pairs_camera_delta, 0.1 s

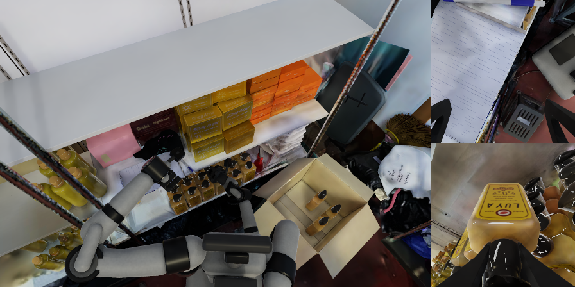R -45 127 1315, -75 -49 44, 49 4 87, 25. L -196 126 974, 1 28 96, 74 65 -19, 89. Camera 1441, 0 -54 -84

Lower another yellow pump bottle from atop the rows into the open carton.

R: position x=-2 y=-13 z=-14 rotation rx=+2.0 ry=-1.9 rz=+0.6 grip=-25 | L: position x=+0 y=+0 z=+0 rotation rx=-0.1 ry=+0.0 rz=+0.0
